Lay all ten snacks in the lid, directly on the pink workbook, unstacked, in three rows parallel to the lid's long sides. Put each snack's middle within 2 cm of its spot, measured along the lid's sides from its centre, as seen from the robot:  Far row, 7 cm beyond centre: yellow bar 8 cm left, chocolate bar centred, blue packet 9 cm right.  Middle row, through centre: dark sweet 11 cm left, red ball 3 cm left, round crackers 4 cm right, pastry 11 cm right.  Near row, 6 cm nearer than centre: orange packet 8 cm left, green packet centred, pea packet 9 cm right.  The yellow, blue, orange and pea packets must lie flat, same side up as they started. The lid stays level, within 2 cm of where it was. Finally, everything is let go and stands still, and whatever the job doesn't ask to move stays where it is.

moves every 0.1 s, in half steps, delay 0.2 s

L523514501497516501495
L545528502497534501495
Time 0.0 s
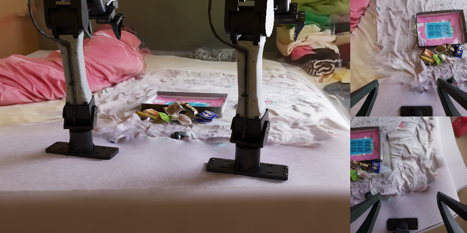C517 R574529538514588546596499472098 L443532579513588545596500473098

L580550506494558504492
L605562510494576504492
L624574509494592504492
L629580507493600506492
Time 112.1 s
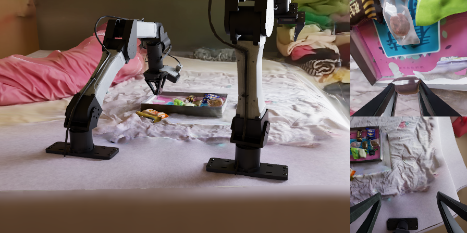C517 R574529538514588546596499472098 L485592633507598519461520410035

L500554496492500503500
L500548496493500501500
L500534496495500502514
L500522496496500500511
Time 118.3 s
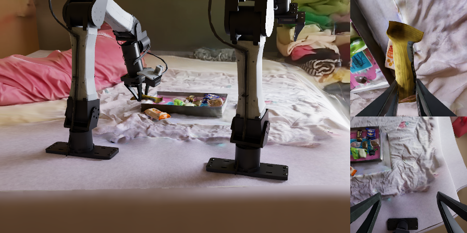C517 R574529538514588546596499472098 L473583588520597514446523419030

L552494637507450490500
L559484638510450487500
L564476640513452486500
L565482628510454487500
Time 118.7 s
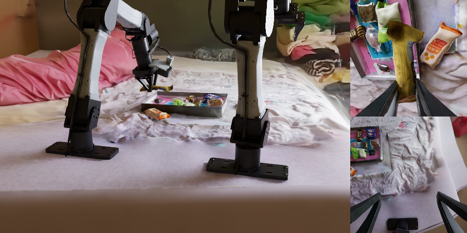C517 R574529538514588546596499472098 L481582609520595522466528410030

L564488621508456486500
L551506600507462488500
L539520586508466491500
L510528563506472496500
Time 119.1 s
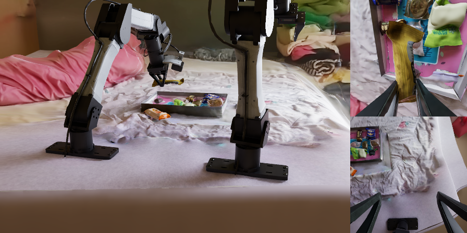C517 R574529538514588546596499472098 L490582631520593531486534407030

L489528552506478501500
L487510536506484501500
L494490530509490499500
L496480524510492498500
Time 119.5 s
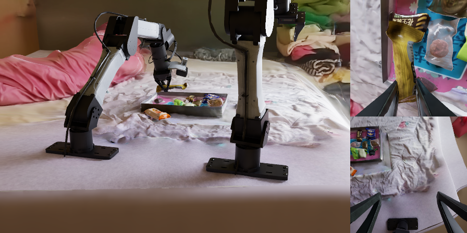C517 R574529538514588546596499472098 L492590639516593533497534406030

L498478521508494497500
L497482518508494497500
L498482519508494497500
L497482516505494498500
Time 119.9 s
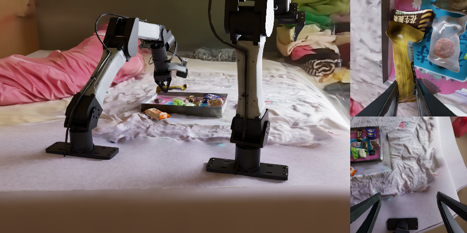C517 R574529538514588546596499472098 L492590640515593534497535406030

L496484514505494498500
L496482514505494498500
L496486514505494498500
L496486514505494498500
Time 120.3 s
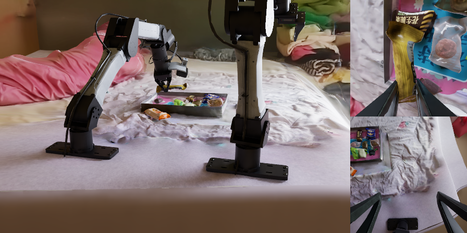C517 R574529538514588546596499472098 L492589641516592535497535407030

L496486514505494498500
L496486514505494498500
L496486514505494498500
L497486512505494498500
L497488512503496497500
L499490508
L497492507
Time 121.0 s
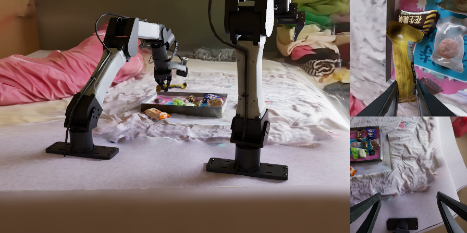C517 R574529538514588546596499472098 L492589641515592536499537407030

L497500503
L496506500
L494506499
L494506499
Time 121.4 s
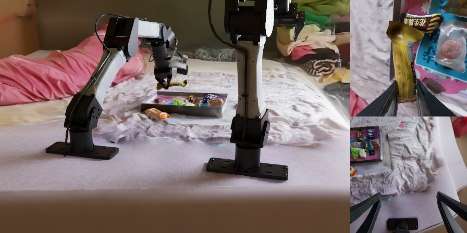C517 R574529538514588546596499472098 L493587642516591538500538408030

L494506499
L494504499
L494506499
L496504498
L496506498
L496506498
L492526503
L487546510
L487562516
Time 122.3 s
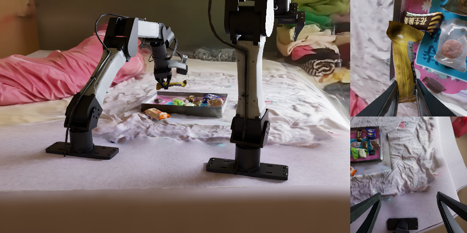C517 R574529538514588546596499472098 L492587643516591538500539408030

L489574515494500504500
L495568511494502504500
L500550511
L501520509502502501514
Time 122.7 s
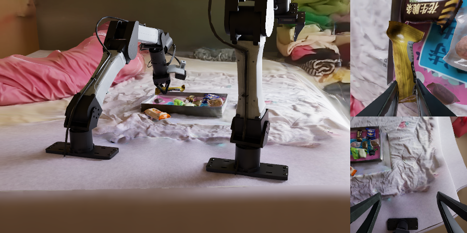C517 R574529538514588546596499472098 L491595646515591538502538408030

L501502509503502499511
L500498504502502501505
L498498504
L498498504
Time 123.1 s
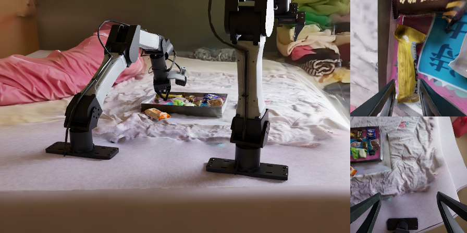C517 R574529538514588546596499472098 L491599647515592537502538407041

hold
L498478490
L498456480
L498428469497482501500
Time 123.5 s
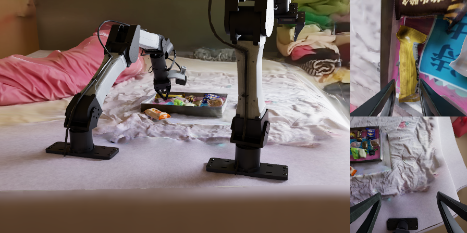C517 R574529538514588546596499472098 L491599647515591538502538408041

L499396461500462500500
L501378457504434495506
L511368453510416491506
L513386438507404490507
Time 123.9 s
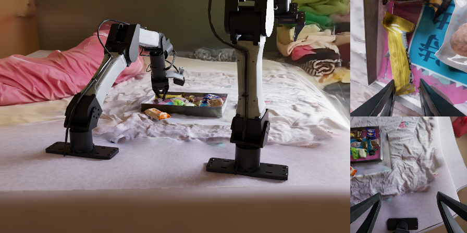C517 R574529538514588546596499472098 L487597641507595530511530405042

L506412431503396488505
L498436428499390487507
L495448426497388486500
L497450425497390486506
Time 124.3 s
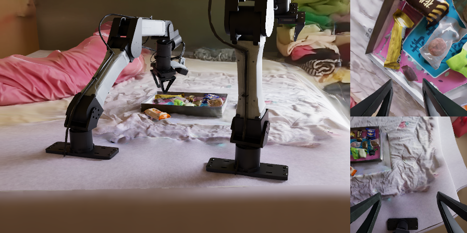C517 R574529538514588546596499472098 L488588629493597525551525417051

L502446425497390486500
L504446424501390483506
L509450423504390480500
L515452409502392475500
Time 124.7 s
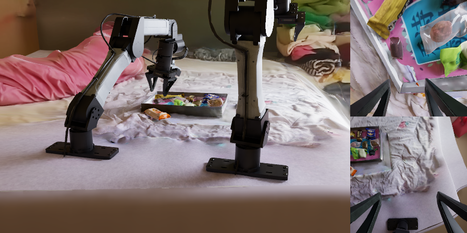C517 R574529538514588546596499472098 L485588616483598509587519454059

L520456396501394472500
L528462394503394468500
L529466391501394466500
L524492404500398470500
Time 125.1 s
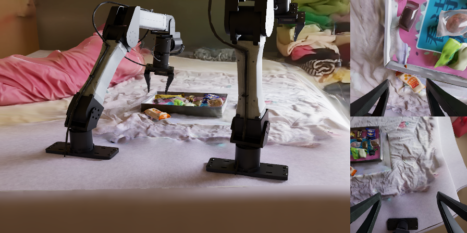C517 R574529538514588546596499472098 L484585603489599501599511505062

L518516416499404471500
L499550447497430488500
L478568469495454502500
L480546485495476507500
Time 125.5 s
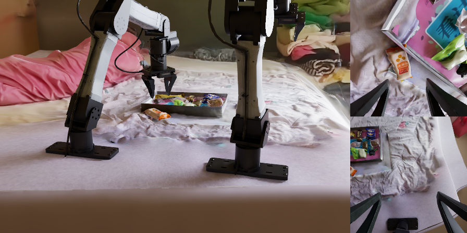C517 R574529538514588546596499472098 L487587591503600502586496552062

L484522487498488506500
L489512489498494506500
L489510489498496506500
L489508489
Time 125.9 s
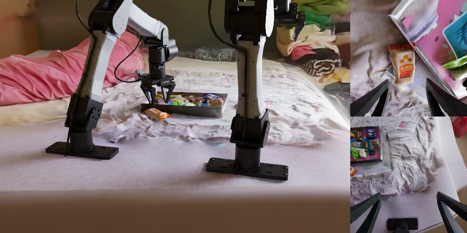C517 R574529538514588546596499472098 L486592589503600501578497563062

L489508489
L489510489
L489510489
L489510489
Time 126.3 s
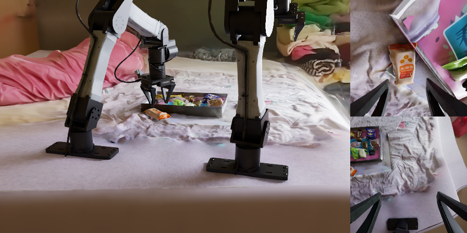C517 R574529538514588546596499472098 L486592589503600501577497564062

L489510489
L489510489
L491508490
L496502494
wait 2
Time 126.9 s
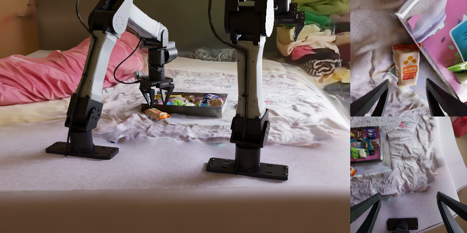C517 R574529538514588546596499472098 L485594588501600500577499564062

hold
L507518494501502498500
L511538489501504498500
L509550489
L508552491
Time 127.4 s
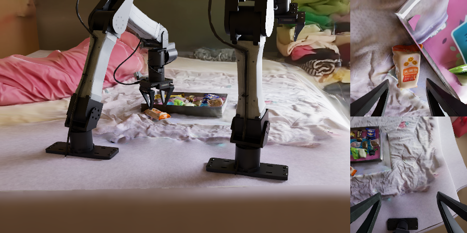C517 R574529538514588546596499472098 L485596588501600501577499564062

L509548493
L506544492
L506520492
L508502492
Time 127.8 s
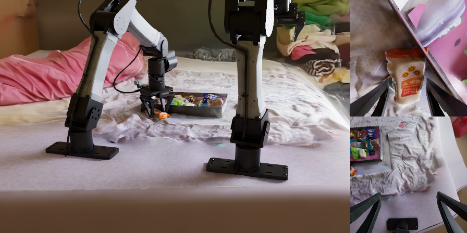C517 R574529538514588546596499472098 L485603588501600502577498564062

L508502492497504501495
L508502492497504501495
L509502495500502500492
L508500497500502500492
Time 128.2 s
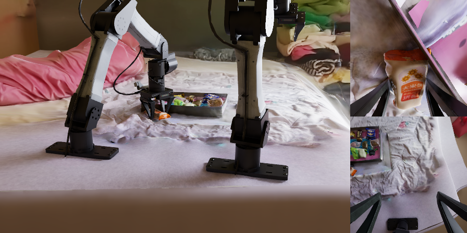C517 R574529538514588546596499472098 L485604588501600502577498564059

L507502494497502501492
L507502494497504501492
L508500497500504500492
L508500497500504500492
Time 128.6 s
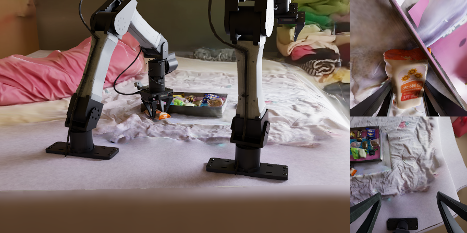C517 R574529538514588546596499472098 L485604588501600502577498564048

L508502497500504500495
L507502494498504499495
L507478494497504501506
L507456494
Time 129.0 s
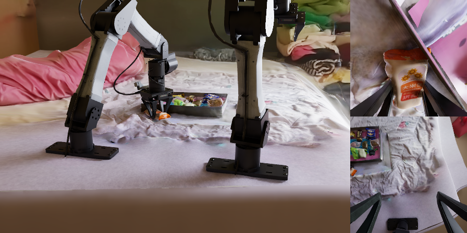C517 R574529538514588546596499472098 L485604588501600502577498564047

L511422500501496498500
L520394515509488495500
L522372535512468492500
L523356553515450491500
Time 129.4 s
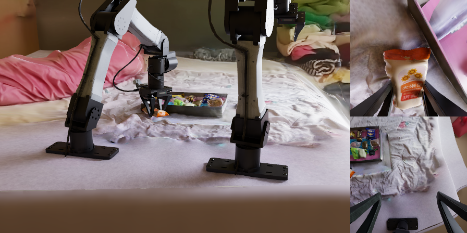C517 R574529538514588546596499472098 L484599585497600496576505565047

L529386591515438489500
L531432617509432489500
L524494623502432490500
L519526614498434488500
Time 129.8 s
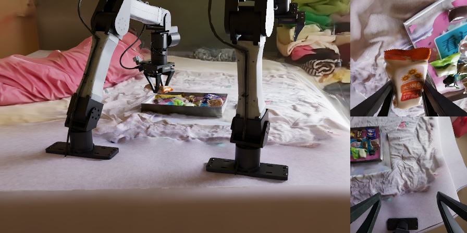C517 R574529538514588546596499472098 L488579594501600501560499580047

L518540581498444488500
L519544558498452488500
L501544538500468496500
L486542529498478504500
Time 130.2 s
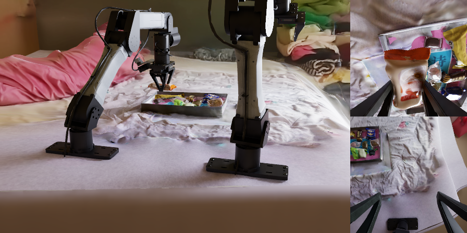C517 R574529538514588546596499472098 L490584611502600502532498595047

L484524522501488503500
L487512516501492503500
L495502513
L497500512
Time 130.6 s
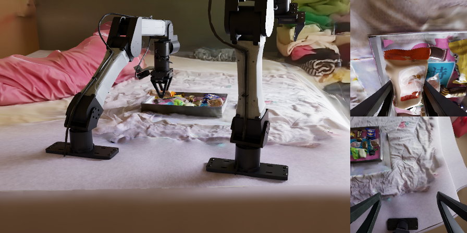C517 R574529538514588546596499472098 L489590614501600500522500597047

L497500512
L497500512
L497500512
L498500510
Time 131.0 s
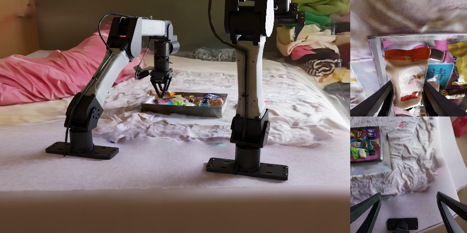C517 R574529538514588546596499472098 L489590614500600500521500598047

L498500510
L498500510
L498500510
L498500510
L498500510
L497508512505498498500
L496516516508498497500
L494530508
L491522505
L492512508504498495500
L494504508
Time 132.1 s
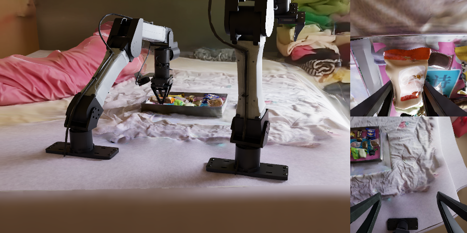C517 R574529538514588546596499472098 L489598615500600501521499598047

L496488509506498496514
L497482507506500496511
L496482505503500497505
L494482504
